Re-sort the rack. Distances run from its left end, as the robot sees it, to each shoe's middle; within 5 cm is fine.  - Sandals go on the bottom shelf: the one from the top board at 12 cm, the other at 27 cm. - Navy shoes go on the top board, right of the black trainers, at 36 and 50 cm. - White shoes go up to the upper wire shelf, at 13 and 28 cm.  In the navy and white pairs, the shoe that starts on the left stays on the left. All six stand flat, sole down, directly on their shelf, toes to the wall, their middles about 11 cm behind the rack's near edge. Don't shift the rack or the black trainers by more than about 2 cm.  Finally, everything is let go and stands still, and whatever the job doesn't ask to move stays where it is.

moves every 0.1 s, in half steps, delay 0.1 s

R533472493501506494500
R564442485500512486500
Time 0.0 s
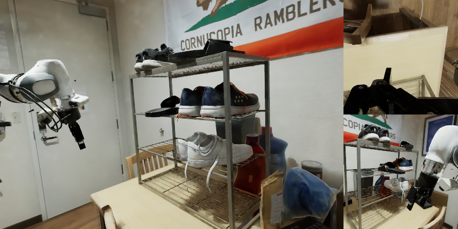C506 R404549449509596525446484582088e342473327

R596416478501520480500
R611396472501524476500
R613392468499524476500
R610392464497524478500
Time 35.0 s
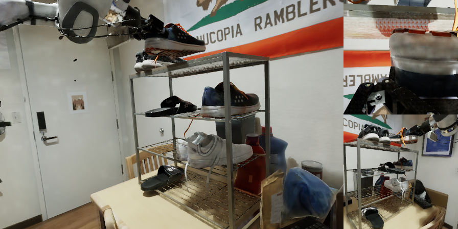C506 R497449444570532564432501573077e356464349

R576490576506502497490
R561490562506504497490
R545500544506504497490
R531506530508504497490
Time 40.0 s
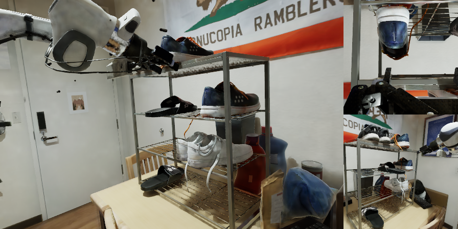C506 R504484416572545553441499581088e351466341

R562546507495502505500
R558540508497502505500
R557538506497500505500
R545530506
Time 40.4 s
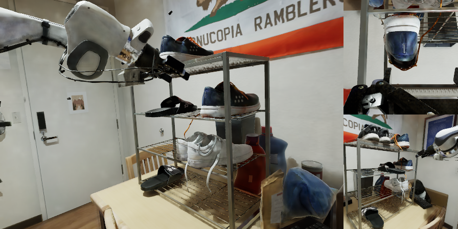C506 R510490415572547551442500582088e357464343

R543526506
R537522507497500505500
R536522509
R533522507
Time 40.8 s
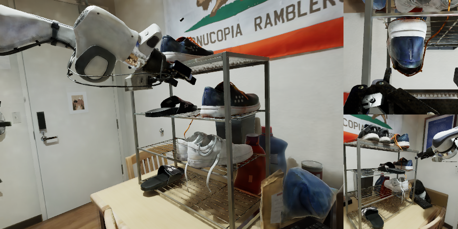C506 R516494414572548551442500582088e362463344

R533520507
R531520508
R531518508496500503500
R529518508
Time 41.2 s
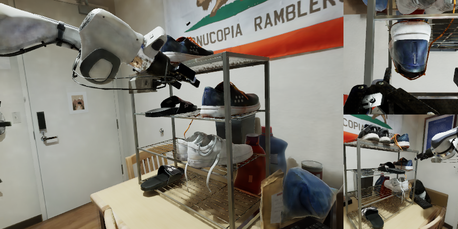C506 R518496414572549550443500582088e365463345

R525514508
R519512507
R517508508
R513506508
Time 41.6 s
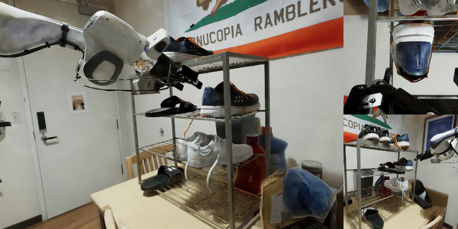C506 R520498414572549550443500582088e367462346

R513506508
R513506508
R513508508
R513508506
R513508506
R513508506
R513508508
R511508508
R511506506
R509504507
R509504505
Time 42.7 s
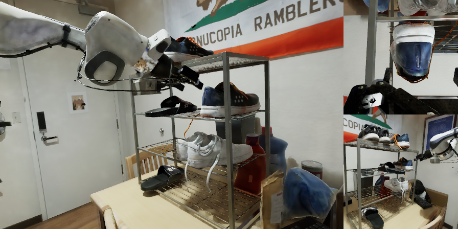C506 R521498415572549549443501582088e368462347

R509504505
R507504505
R507504505
R507504505
R507504505
R507504505
R507504505
R505504503
R502504502
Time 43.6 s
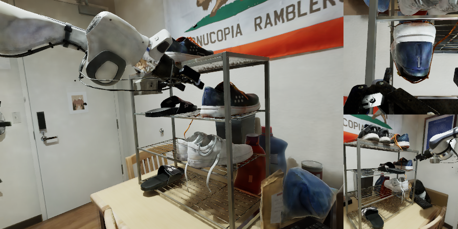C506 R522498415572549549443501582088e368462347

hold
hold
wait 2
R514514514504500497500
R530530528507500495500
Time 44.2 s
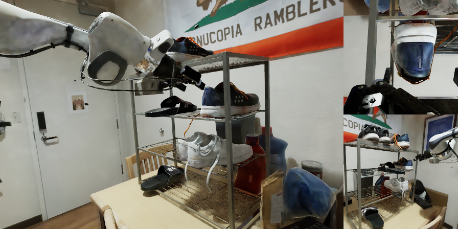C506 R522499415571550549443501582088e370462348

R550542537507502491500
R565548541504504487500
R570544540503506490500
R570534538501506490500
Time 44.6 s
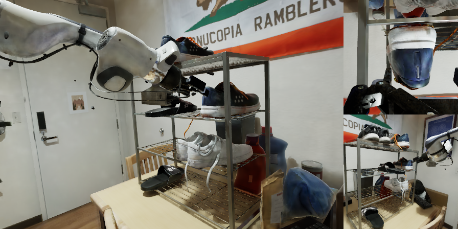C506 R526504420572546553442498581088e376462349

R570524534499506492500
R569516530497506492500
R569514528495506495500
R567516531495504497500
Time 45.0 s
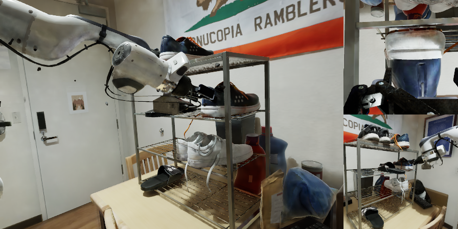C506 R535510427574543552443498582088e386463358

R556516524
R547512517
R538508511
R532506510
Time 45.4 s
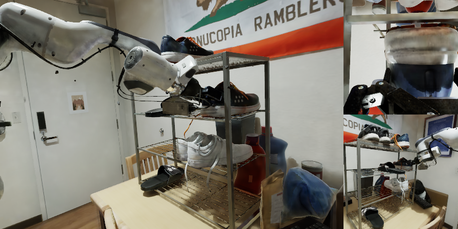C506 R542512431575543551444500583088e391464367

R523504505
R516506500
R510506497500500500460
R507506495500500500460
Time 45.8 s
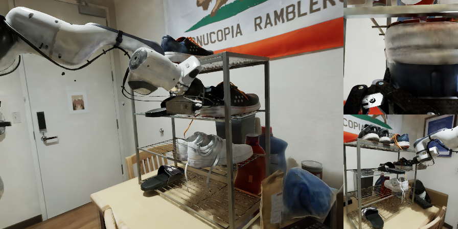C506 R545512433575542551444501583087e393465371

R505506493500500502460
R503506493500500502460
R505508493500500502460
R505508495500500502460
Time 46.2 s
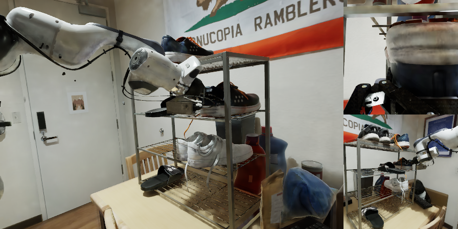C506 R545511433575542551444501583083e393465371

R496486488
R489464481
R480444475
R471428468
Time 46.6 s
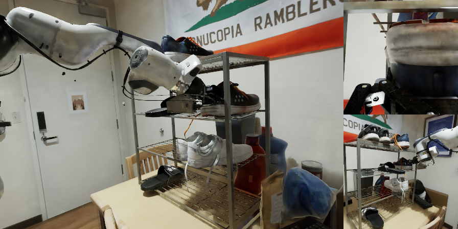C506 R545510433575543550444502583082e393465370

R469440470506500501490
R470458472506502501490
R475476479506502501490
R480488485
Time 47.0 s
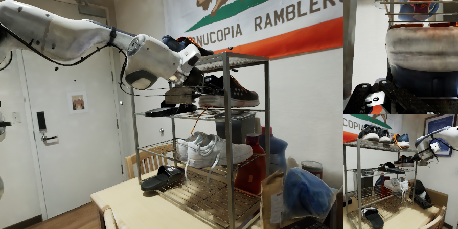C506 R544503430575543551443502582082e391464366

R482490488
R484490490
R484486490
R486486490
